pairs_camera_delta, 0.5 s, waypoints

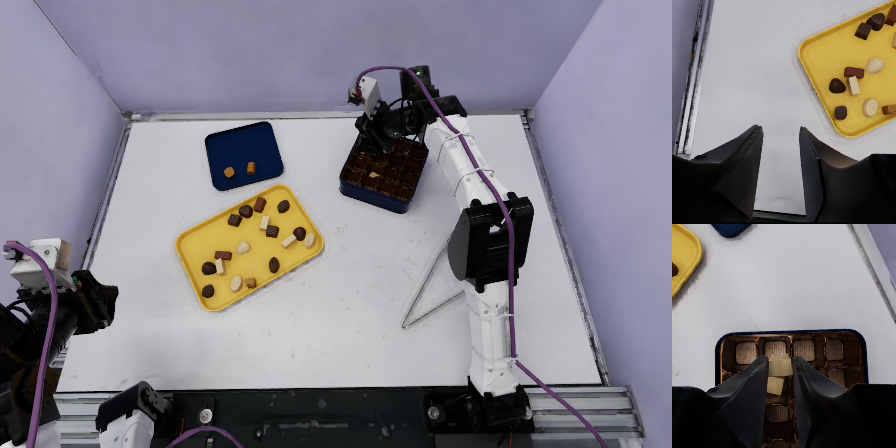R 62 -189 841, -71 -3 70, 40 -84 37, 20. L -394 111 611, -8 -52 85, 99 -9 3, 30. Camera 803, -1 -44 -90

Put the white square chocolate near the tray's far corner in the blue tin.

R: position x=-6 y=+12 z=+18 rotation rx=-1.0 ry=-1.2 rz=-1.2 grip=-5 | L: position x=+0 y=+0 z=+0 grip=+1
